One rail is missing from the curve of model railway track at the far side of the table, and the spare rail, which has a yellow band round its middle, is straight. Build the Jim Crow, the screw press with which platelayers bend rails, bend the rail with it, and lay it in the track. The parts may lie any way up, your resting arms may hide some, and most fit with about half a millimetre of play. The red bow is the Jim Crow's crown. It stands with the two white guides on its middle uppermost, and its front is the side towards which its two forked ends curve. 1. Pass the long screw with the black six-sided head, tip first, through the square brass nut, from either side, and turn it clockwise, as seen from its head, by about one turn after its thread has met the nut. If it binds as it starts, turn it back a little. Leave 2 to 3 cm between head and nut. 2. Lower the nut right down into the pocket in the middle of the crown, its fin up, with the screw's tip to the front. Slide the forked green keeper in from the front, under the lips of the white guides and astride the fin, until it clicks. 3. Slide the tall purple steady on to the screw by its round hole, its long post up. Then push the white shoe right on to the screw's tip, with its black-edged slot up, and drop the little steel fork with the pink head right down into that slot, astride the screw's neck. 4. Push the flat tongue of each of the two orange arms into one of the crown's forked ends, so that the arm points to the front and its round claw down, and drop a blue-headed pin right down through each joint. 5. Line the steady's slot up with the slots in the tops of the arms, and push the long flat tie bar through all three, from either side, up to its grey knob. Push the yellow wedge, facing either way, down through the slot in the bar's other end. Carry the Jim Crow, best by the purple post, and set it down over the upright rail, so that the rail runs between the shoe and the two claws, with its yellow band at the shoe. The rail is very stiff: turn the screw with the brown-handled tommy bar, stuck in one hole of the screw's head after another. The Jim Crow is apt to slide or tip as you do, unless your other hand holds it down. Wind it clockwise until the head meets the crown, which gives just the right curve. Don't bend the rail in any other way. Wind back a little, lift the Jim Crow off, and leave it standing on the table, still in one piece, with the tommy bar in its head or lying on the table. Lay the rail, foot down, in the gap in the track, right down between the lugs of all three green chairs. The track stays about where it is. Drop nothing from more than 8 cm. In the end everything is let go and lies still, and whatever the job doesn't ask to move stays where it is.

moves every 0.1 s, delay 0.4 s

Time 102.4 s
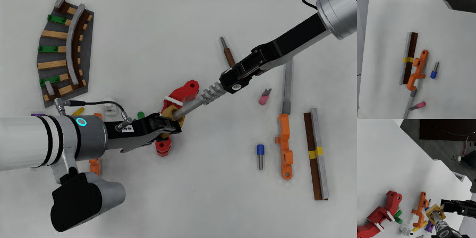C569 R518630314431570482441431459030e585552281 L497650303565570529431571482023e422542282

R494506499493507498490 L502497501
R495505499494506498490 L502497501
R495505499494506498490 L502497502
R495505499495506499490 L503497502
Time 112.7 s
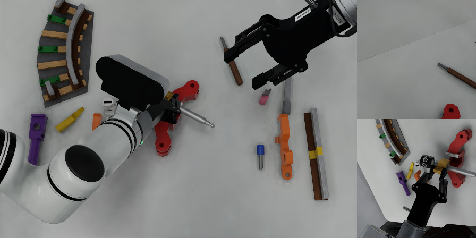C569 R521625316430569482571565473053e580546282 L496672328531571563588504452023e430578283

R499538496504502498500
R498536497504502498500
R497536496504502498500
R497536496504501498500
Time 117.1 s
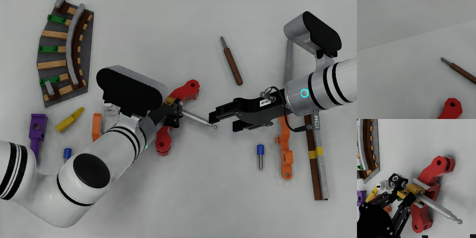C569 R519670313436577503576564497053e586564281 L496678329532571563589500455023e430585280

L500504499
L500508500
L500507499
L500506499
L500506500
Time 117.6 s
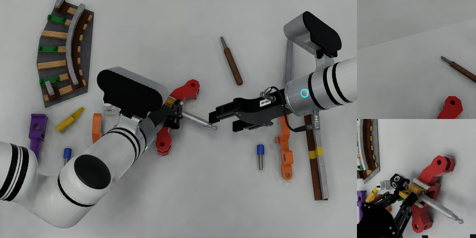C569 R519670313436577503576564497053e586564281 L497679329532571563589500455023e430586280

L500506500
L501506500
L501507499
L500507499
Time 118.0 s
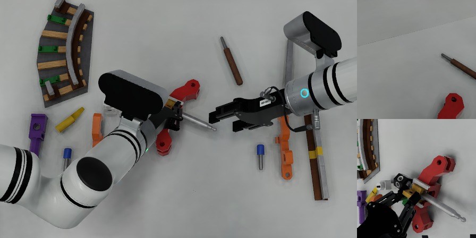C569 R519670313436577503576564497053e586564281 L497682329532571563589500455023e431587279

L500505499
L500502499
hold
hold
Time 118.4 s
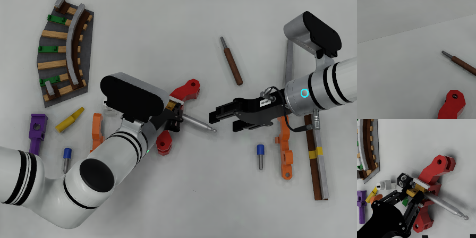C569 R519670313436577503576564497053e586564281 L497684329532571563589500455023e431589278

R495510495501506503500 L500500500500501500521
R491520490502512507500 L500500500500501500521
R492527484500515509500 L499500500500500500517
R493528484500516509500
R491528483499516510500
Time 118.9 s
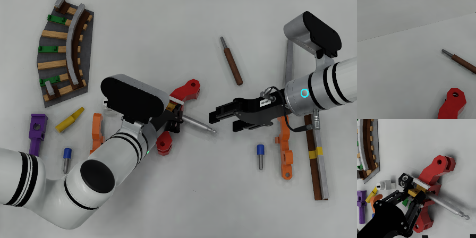C569 R518671314435576505576565496053e587566280 L497685329532571563589500455024e432590278

R491529481499515511500
R495519487498509506500
R498509492497504502500
hold
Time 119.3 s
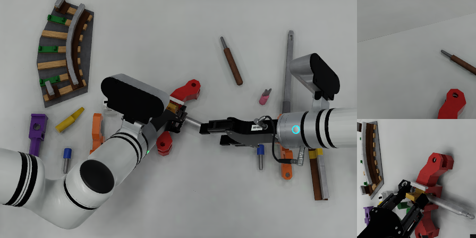C569 R514679310428567521565574486053e596580271 L497685329532570563589500455042e432590278

hold
L499497497
L497494494
L494490492
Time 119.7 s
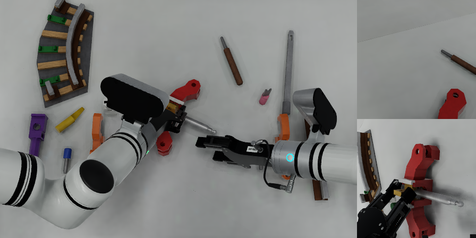C569 R513685306426562528558579478053e599592261 L497685329532570563589500455042e431590278

L493488490
L493487490
L492487490
L493491494493498502483
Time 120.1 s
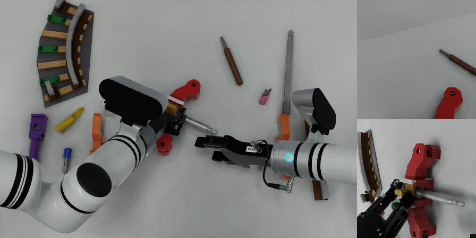C569 R512685306426562528558579478053e599592261 L496683327533571563589499455042e430589278

L494497496486497504483
L497494500485497504489
L498494499484497505500
L498494500484496505500
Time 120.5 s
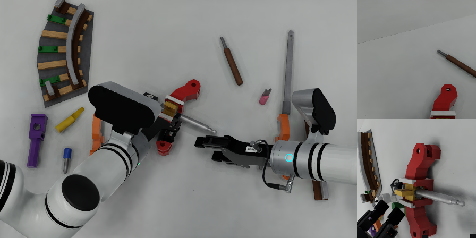C569 R512685306426561528557579478053e599592261 L494679321532573561589499455039e427585279

L498493500485495505500
L498493499486495505500
L499493498486494505500
L498493497486492505500
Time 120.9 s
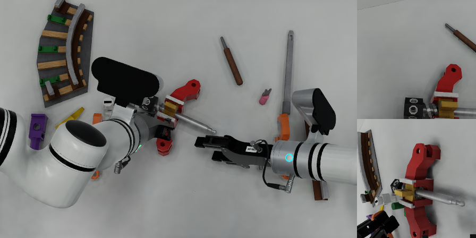C569 R512685306426561528557579478053e599592261 L491679319524587543592495461026e433570286

L497493493486490506500
L493494488492488506500
L491495487499488506500
L494496491501495505500
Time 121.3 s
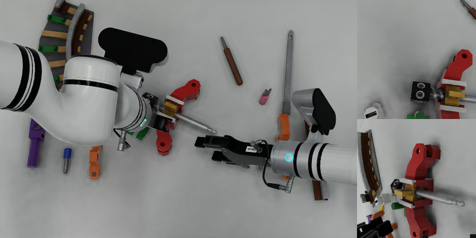C569 R512685306426561528557579478053e599592261 L488677317513596524595495468026e443558288

L497496495506496502500
L495496495511494501500
L499496495509498501500
L502495498511499500500
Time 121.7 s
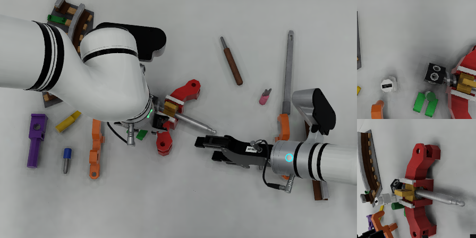C569 R512685306426561528557579478053e599592261 L485675313502599516599500485026e448554288

L498497497513497499500
L500498495510501499500
L499499496511499499500
L497498496513496499500
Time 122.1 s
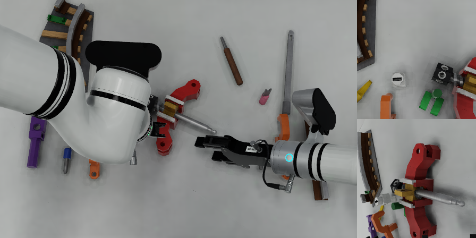C569 R512685306426561528557579478053e599592261 L483673311499596528600503496026e453551287

L500500494509499499500
L502501496503501500500
L501501499
hold
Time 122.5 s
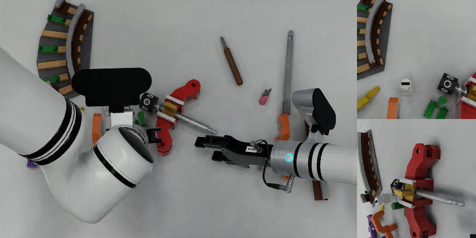C569 R512685306426561528557579478053e599592261 L481672311498589545600501502026e456554287

hold
hold
hold
hold
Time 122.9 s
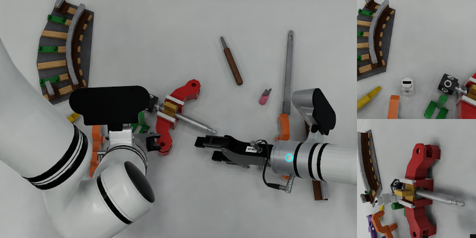C569 R512685306426561528557579478053e599592261 L481672309498587549600501503026e458558287

L501510511
L501521521501501499500
L499518516
L499518512
L500519515
L499518513
L500516508
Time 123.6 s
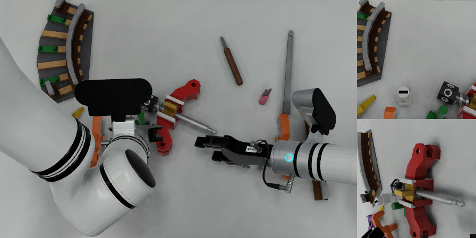C569 R512685306426561528557579478053e599592261 L482676315499586551600500502026e457560287

L500514506
L499512504
L499510503
L499507502
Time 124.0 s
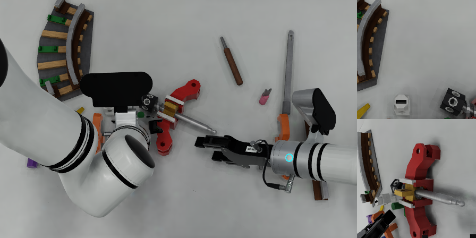C569 R512685306426561528557579478053e599592261 L482683321500586551600500501026e456566286

L499506501
L499507501
L499507502
L499507502
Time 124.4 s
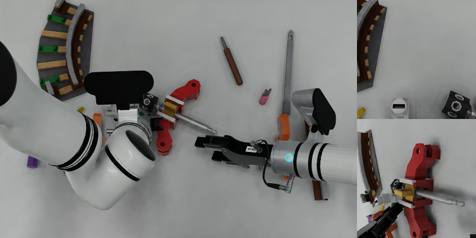C569 R512685306426561528557579478053e599592261 L482687323500586551600500501026e457569286

L499506501
L499504500500500500475
L499502499500500500475
L499501499500500500487
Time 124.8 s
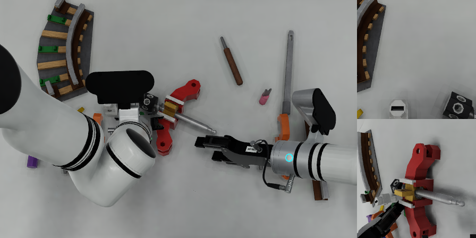C569 R512685306426561528557579478053e599592261 L482689325500586551600500501026e457571285

L499500499500500500487
L499500499500500500487
hold
hold
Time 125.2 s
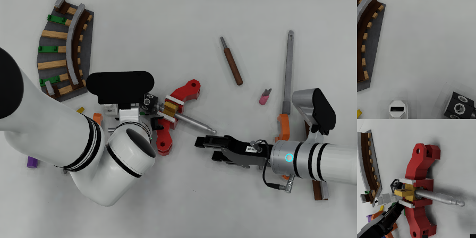C569 R512685306426561528557579478053e599592261 L482691325500586551600500501014e457572285

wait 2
L499482500
L500464500
L502464506500507501490
L501475507498515502490
L502482504496517502490
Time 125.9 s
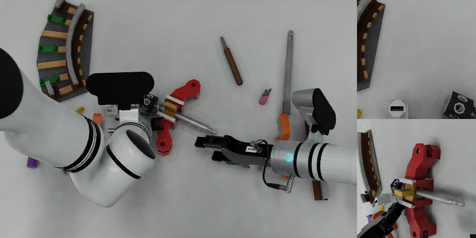C569 R512685306426561528557579478053e599592261 L482690324500587550600500501014e456571285

L505482504496517501490
L509484503497517501490
L511485502498517501490
L514489500497518500490
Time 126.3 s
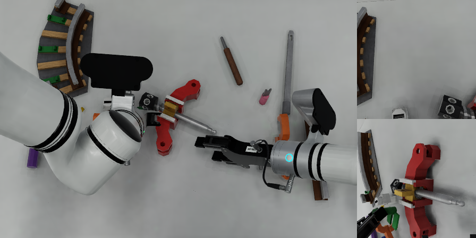C569 R512685306426561528557579478053e599592261 L482679323505589546599502487014e453559287

L515491500497518500490
L517492502499518499490
L519494501499518499490
L516496500499518499490
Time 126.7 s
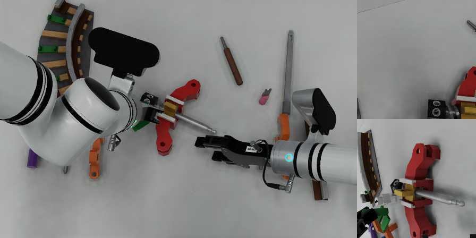C569 R512685306426561528557579478053e599592261 L485674323514591539592503461014e452550287

L518496500499519499490
L518498498499519499490
L519498499500519498490
L518500496500519497490
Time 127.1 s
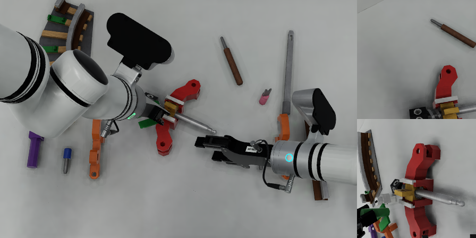C569 R512685306426561528557579478053e599592261 L491672323523592531579501438014e454546287

L515501497500519498490
L516501497501518497490
L517501497501519497490
L515503496501518497490
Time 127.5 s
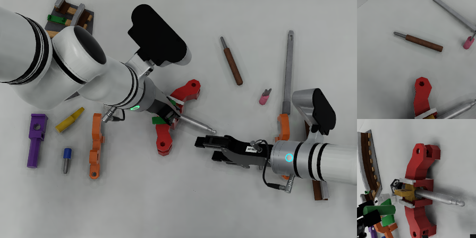C569 R512685306426561528557579478053e599592261 L497671322532592523561499421014e456546286

L516503497502518496490
L514505496501518495490
L512508497501518496490
L507511497501511497490
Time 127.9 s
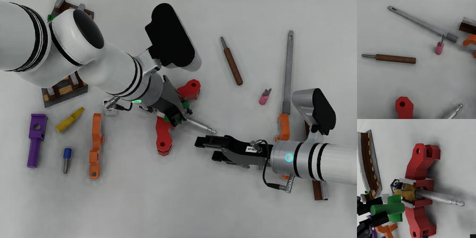C569 R512685306426561528557579478053e599592261 L503672321540590514538498407014e454550287

L505512496500504498490
L502511497
L502508499500502500490
L502507499
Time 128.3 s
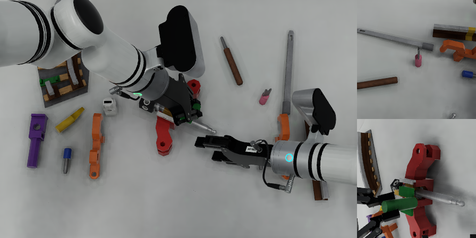C569 R512685306426561528557579478053e599592261 L509674321549587505510500401014e452559288

L502507500
L502507499501502499490
L502506499
L501504499
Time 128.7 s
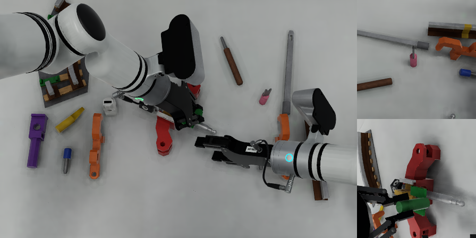C569 R512685306426561528557579478053e599592261 L510677320550587503508499400014e452564287

hold
hold
hold
hold
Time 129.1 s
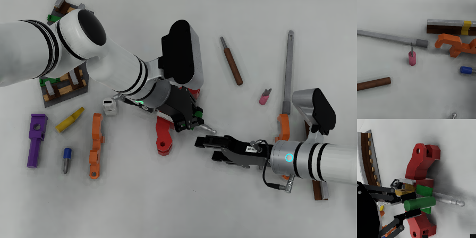C569 R512685306426561528557579478053e599592261 L510680320550586503506500400014e452567287

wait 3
L499500502500497500490
L497500504500495500490
L496499505499496500490
L496498505
L496500503
L495500502
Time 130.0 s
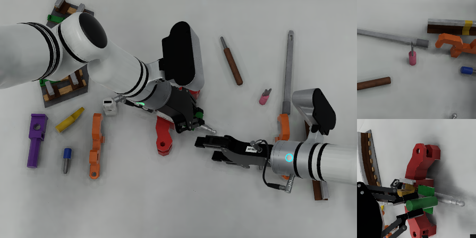C569 R512685306426561528557579478053e599592261 L510681320550586504507500400014e452568287

L494500504
L494500504
L495500502
L497500502
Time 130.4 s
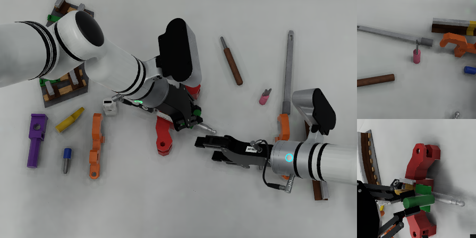C569 R512685306426561528557579478053e599592261 L509680321550586504510499401014e452567287

L498500501
hold
hold
hold
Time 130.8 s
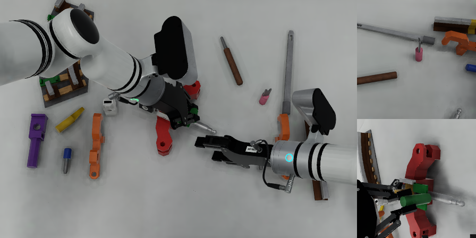C569 R512685306426561528557579478053e599592261 L508680322550586504510499401014e451568287

hold
L496500502
L494500503
L493500504
L493500504
L493500504
L493500504
L493501504
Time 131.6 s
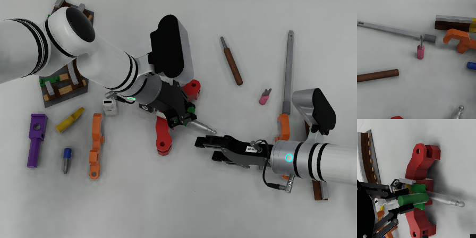C569 R512685306426561528557579478053e599592261 L506680323550586505510499401014e450568287

L493501503
L495501502
L494501503
L493501503
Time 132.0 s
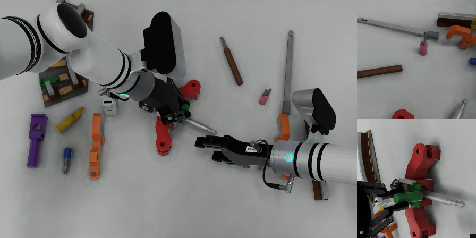C569 R512685306426561528557579478053e599592261 L504680324550586504510499401014e448569287

L494501502
L496502502
L497502501
L498501501
